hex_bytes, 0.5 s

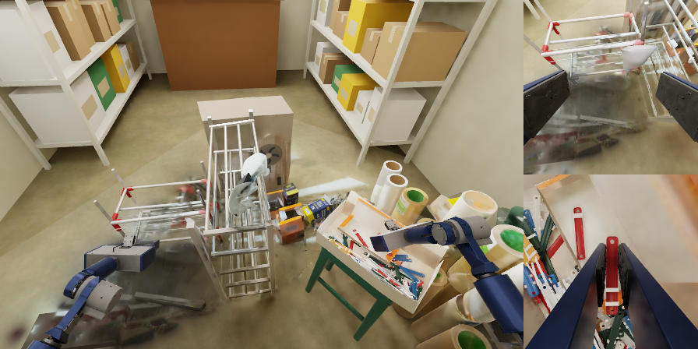R 425 724 474, 5 86 52, 96 -18 21, 11. L -384 744 454, -1 67 74, 100 2 -1, 86. Base. Camera 1243, 1 68 74, 100 -2 0

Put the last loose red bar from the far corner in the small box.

8AC6A0A757F27DB7FAFFF80080080080080080000080080080B
